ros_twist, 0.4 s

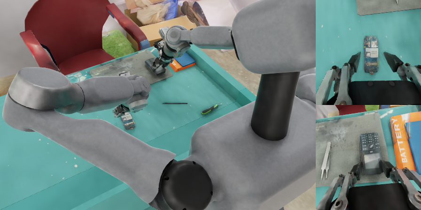R 728 -157 26, 50 1 -87, 1 -100 -1, 54. L 527 110 33, 50 -7 -86, -13 -99 0, 64. Camera -210 388 877, 61 -35 -71, -50 -87 0

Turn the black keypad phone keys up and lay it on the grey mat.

right_twist: {linear: {x: 0.000, y: 0.001, z: -0.008}, angular: {x: 0.00, y: 0.00, z: 0.00}}
right_gripper: {position: 0.037}
left_twist: {linear: {x: 0.000, y: -0.001, z: 0.000}, angular: {x: 0.00, y: 0.00, z: 0.00}}
left_gripper: {position: 0.063}
